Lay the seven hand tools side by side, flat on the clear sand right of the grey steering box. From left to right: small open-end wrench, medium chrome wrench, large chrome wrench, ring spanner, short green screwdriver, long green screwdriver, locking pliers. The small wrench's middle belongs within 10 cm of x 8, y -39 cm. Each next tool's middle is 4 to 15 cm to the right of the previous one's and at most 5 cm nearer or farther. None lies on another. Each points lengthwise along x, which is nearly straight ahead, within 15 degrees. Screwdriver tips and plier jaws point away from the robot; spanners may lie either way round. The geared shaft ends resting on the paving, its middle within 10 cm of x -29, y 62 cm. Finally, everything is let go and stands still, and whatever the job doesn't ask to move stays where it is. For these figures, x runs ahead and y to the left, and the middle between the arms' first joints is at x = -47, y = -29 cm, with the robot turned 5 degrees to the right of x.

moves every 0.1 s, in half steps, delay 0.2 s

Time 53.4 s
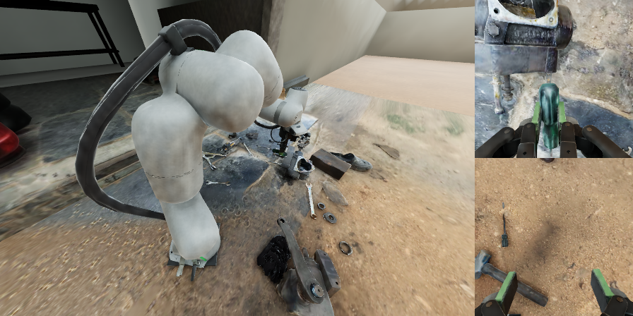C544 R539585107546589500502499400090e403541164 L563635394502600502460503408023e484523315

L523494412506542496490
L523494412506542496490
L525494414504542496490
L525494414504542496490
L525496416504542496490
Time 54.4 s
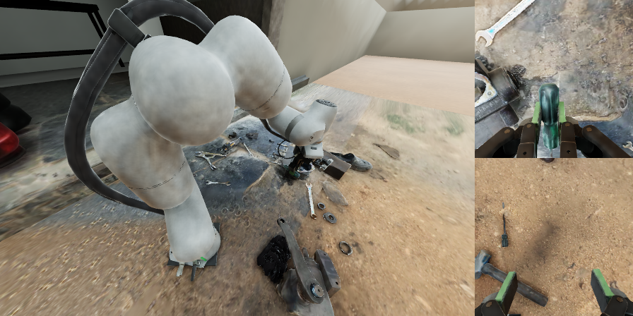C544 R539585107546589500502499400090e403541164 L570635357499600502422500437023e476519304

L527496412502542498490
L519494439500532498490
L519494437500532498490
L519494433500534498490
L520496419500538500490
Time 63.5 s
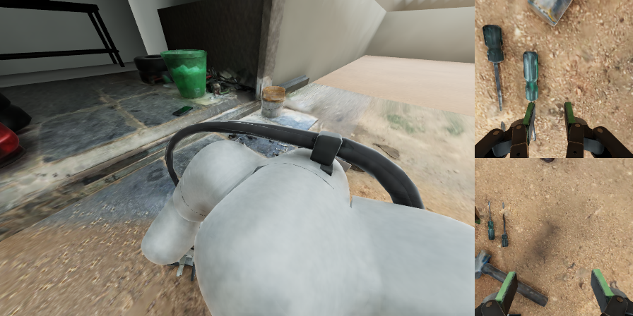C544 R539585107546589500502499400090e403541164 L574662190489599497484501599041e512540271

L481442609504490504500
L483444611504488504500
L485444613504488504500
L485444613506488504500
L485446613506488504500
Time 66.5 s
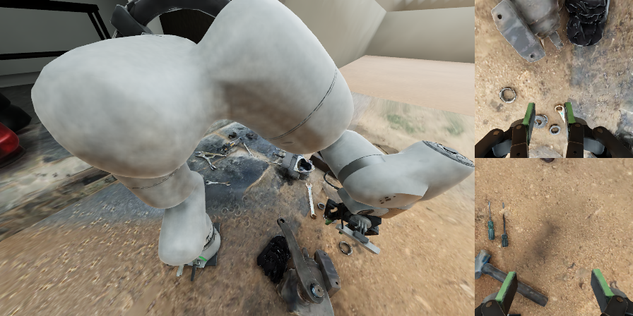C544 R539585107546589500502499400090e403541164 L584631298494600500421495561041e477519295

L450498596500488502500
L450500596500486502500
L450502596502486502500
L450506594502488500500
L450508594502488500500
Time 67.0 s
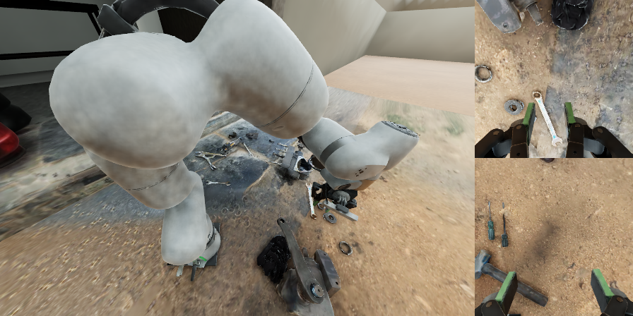C544 R539585107546589500502499400090e403541164 L579631318493600498413495550041e475518297

L452508595504488500500
L452508595504488498500
L452508595504488498500
L452510593502488498500
L452512593502488500500
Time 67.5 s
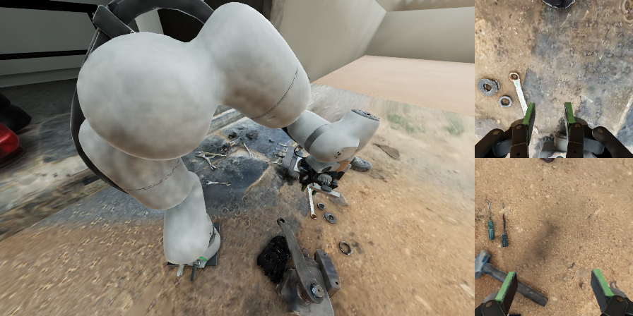C544 R539585107546589500502499400090e403541164 L574632336494600499408495538041e474518300

L452512593502488500500
L454514593502488500500
L454516593502488500500
L456518593502488500500
L456518593502488500500
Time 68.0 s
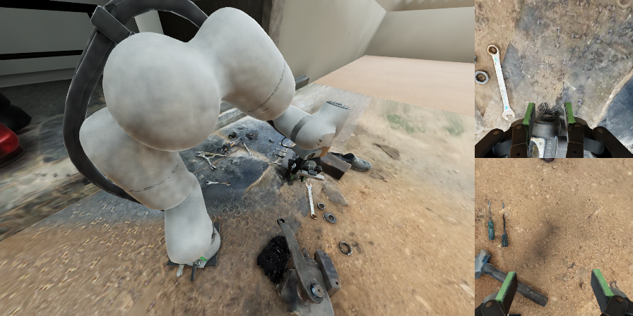C544 R539585107546589500502499400090e403541164 L568633352496600499404496527041e474518302

L458518593502488500500
L458516593502488500500
L458514593502488502500
L458514593502490502500
L458514593502490502500
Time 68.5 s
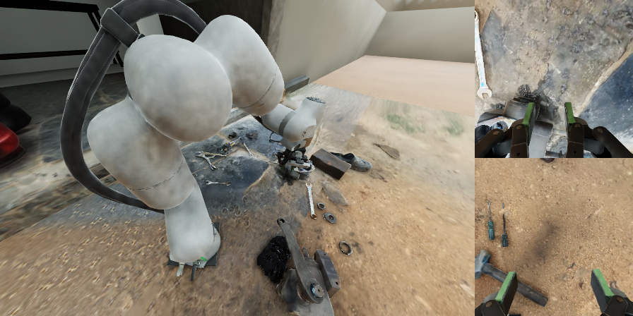C544 R539585107546589500502499400090e403541164 L561635371497600499401497513041e476519307

L458516595500488500500
L456516593500488500500
L454516593500488500500
L457516589498488500500
L457518587498486500500
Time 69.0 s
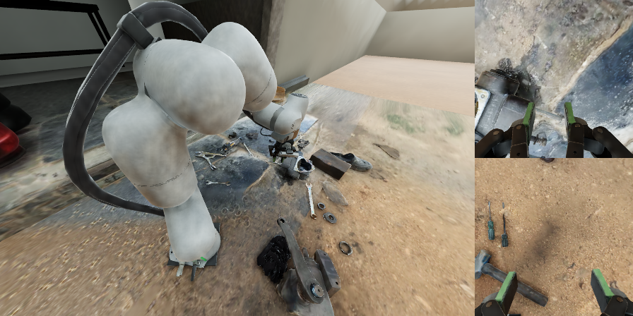C544 R539585107546589500502499400090e403541164 L553637389497600501400497502041e478521311

L457518585498486498500
L457518583496486498500
L457518583496486498500
L455518583496486496500
L455520583496486496500
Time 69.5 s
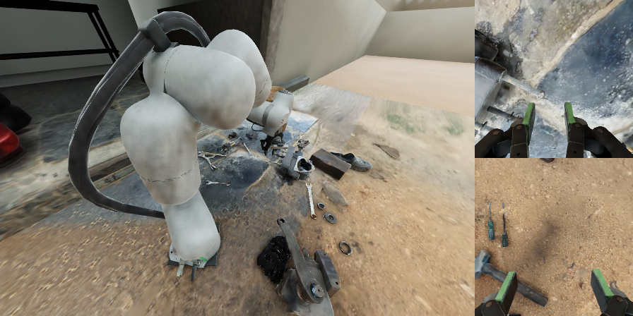C544 R539585107546589500502499400090e403541164 L545639403497600501401497490041e481522316

L455520581496486496500
L453522581496486496500
L453522583496488496500
L453524583496488496500
L453526583496490496500
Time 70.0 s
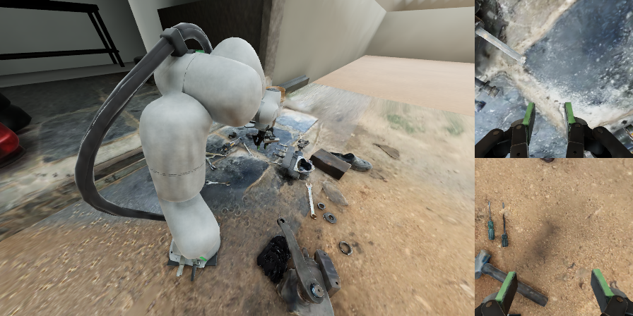C544 R539585107546589500502499400090e403541164 L535642419498600501402498478041e484526323

L455528583496492498500
L455528583496492498500
L455532581496496498500
L456536577494498498500
L460536569494500498500
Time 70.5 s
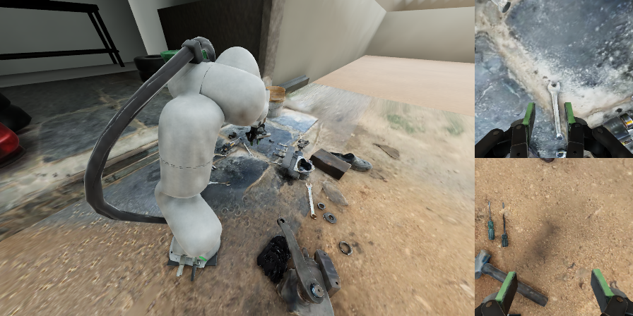C544 R539585107546589500502499400090e403541164 L526645435498600502405499470041e487530331

L468532554494502496500
L477532540492504495500
L484532529492504495500
L488532521492504495500
L491530515492504495500e485518533
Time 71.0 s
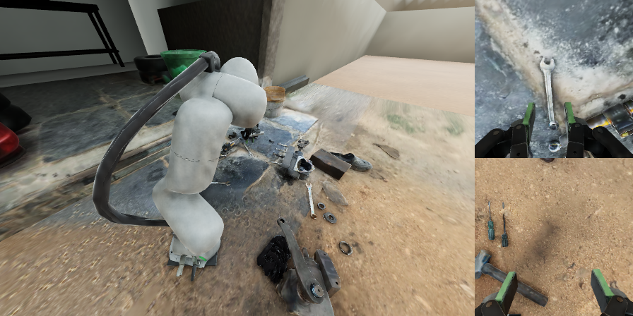C544 R539585107546589500502499400090e403541164 L520651446498600502405499468041e489536340

L491526511494504496500e482514531
L491522509494504496500
L487518509496506498500
L487518511496506500500
L487518511498506500500
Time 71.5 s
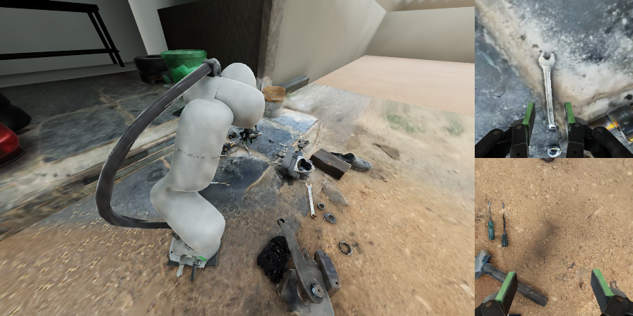C544 R539585107546589500502499400090e403541164 L519655448499600501406500467041e489539343

L489516507498506500500
L490512505498506498500
L492508501498506498500e479502514
L492504501496506498500e479500512
L492504499496506498500
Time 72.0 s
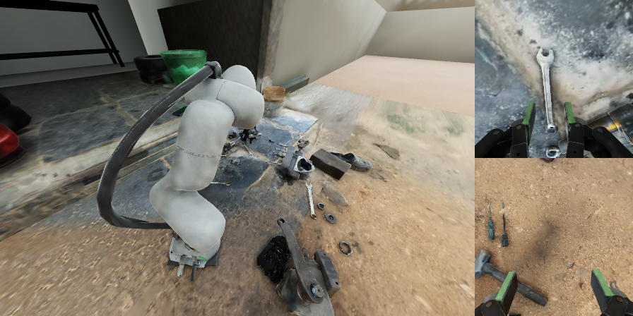C544 R539585107546589500502499400090e403541164 L518657450499600501406499467041e489540345

L492502499
L494502498
L496500496
L498500496
L498498494
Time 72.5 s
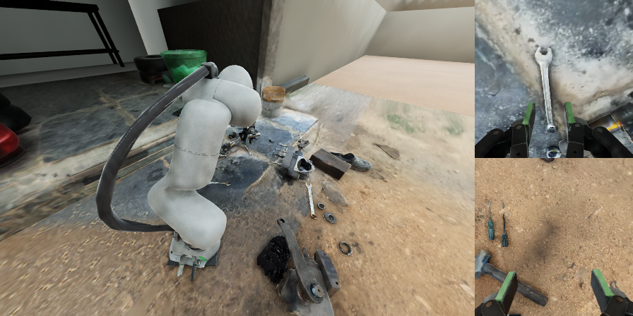C544 R539585107546589500502499400090e403541164 L517657450500600500405500469041e487541346

L500498494
L498498496
L498498496
L498498496
hold
hold
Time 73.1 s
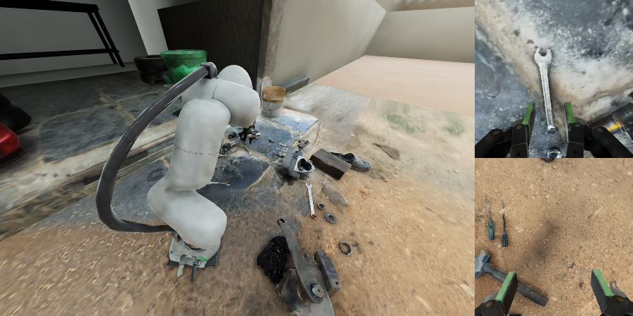C544 R539585107546589500502499400090e403541164 L517657450500600499405500470041e487541347

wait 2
L501518518505496492500
L501538536507492483500
L503544536508490481500
L506546531508492481500
L510550523507494485500
L515552515509494487500e482518525
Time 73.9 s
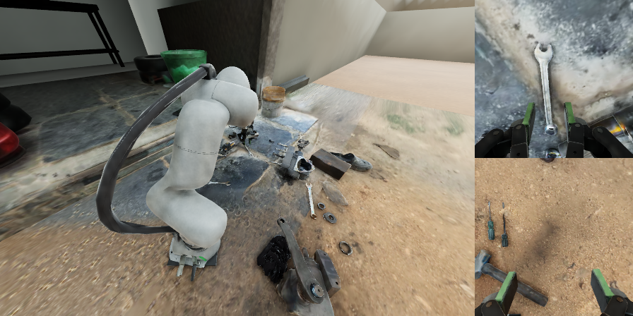C544 R539585107546589500502499400090e403541164 L516661453506600500406506467041e485542349

L515552511507494489500e480516524
L511550507507494491500
L502542506506494494500
L502536506506496496500
L504530504506496496500
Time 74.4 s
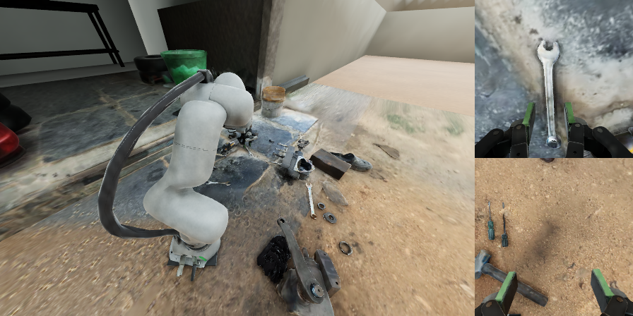C544 R539585107546589500502499400090e403541164 L517669454512599501407511465041e483545353

L504526504506496496500e481506513
L504524504506496496500e479504512
L500522504506496496500
L498520504506494498500
L502520502506494498500
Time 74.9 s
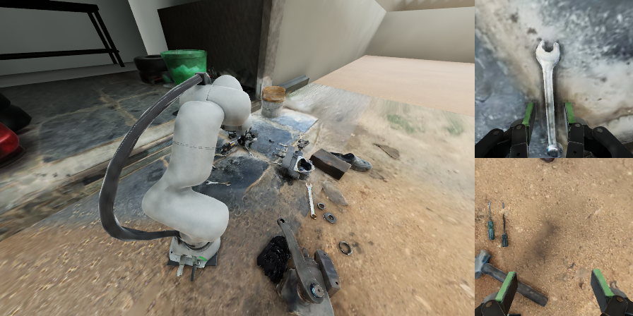C544 R539585107546589500502499400090e403541164 L517671454513599502407513466041e481546355

L504520500506494498495
L504522500504494498495e487506509
L502522502504494498490e483506511
L500522502504492498494
L500522504504492500489
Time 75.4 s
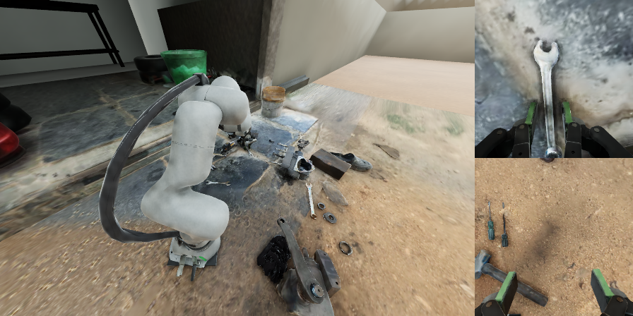C544 R539585107546589500502499400090e403541164 L518672454514599502407513467032e479547355

L502522502506492500494
L504520502506492500488
L502518500504492500494e489504507
L502516500504494500489e487504507
L502514500504494498494
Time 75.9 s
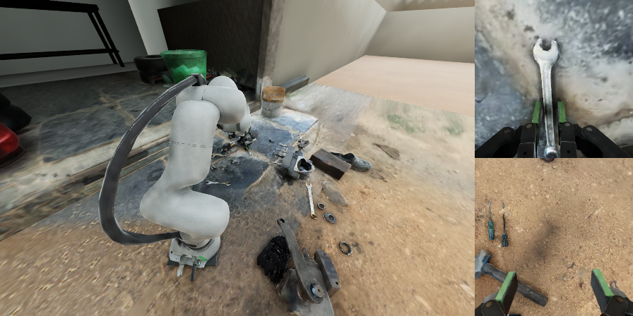C544 R539585107546589500502499400090e403541164 L517672455513599503407513467017e478547356

L502514500504492498482
L502516500504492498487
L504514500504492498487
L504514500504494498487
L504514500504494500490
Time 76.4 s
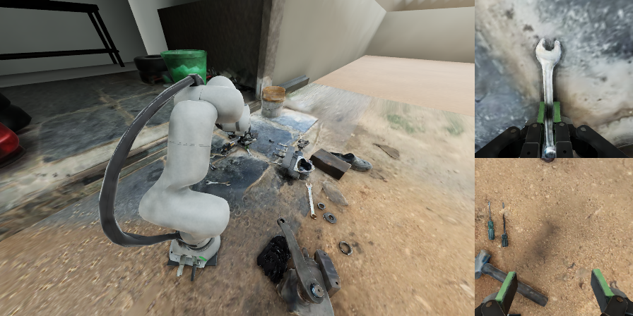C544 R539585107546589500502499400090e403541164 L517672455513599502407513467013e476547356

L504514498504494500490
L504514498504494500490
L502514498
L502514498
L502488498
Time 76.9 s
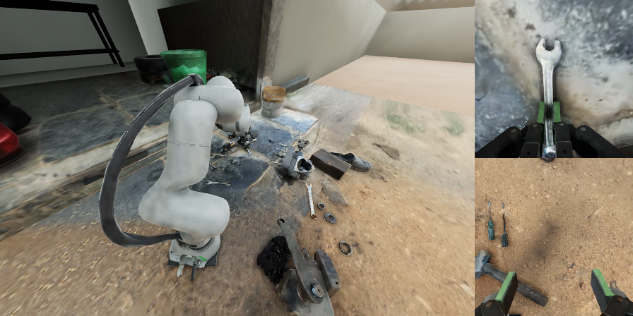C544 R539585107546589500502499400090e403541164 L517672455513599504407514465012e476546356

L502464498
L504434496
L504406494
L501418490
L497442484
L495468482
